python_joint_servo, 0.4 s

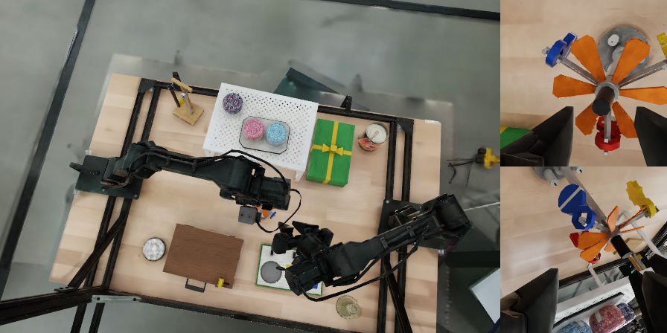R joints 33 97 78 -55 47 -70, -83 -93 199, 51 55 -66, -26 83 49, 43. L joints -2 123 123 -77 -1 91, -28 -6 188, -2 -23 -97, 7 97 -23, 31. Camera -198 -5 1147, 27 4 -96, 16 -99 0
right.servo_j([0.572, 1.697, 1.368, -0.954, 0.826, -1.224])
right.gripper.move(0.043)
left.servo_j([-0.043, 2.149, 2.139, -1.342, -0.014, 1.590])
left.gripper.move(0.031)

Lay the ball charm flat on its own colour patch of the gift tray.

right.servo_j([0.605, 1.903, 1.436, -0.999, 0.973, -1.331])
right.gripper.move(0.042)
left.servo_j([-0.039, 2.147, 2.138, -1.339, -0.010, 1.585])
left.gripper.move(0.030)
